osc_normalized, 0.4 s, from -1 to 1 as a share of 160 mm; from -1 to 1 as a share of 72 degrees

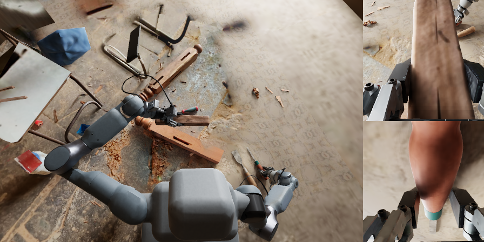R 198 -556 17, 39 18 -90, -40 92 1, 34. L 410 18 538, -3 -79 -61, -100 5 0, 49. Camera 51 40 1506, 35 -1 -94, -3 -100 0

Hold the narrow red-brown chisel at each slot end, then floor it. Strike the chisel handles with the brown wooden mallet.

[-0.004, 0.002, -0.002, 0.000, 0.000, 0.000, 1.00, 0.000, 0.000, 0.000, 0.000, 0.000, 0.000, 0.86]
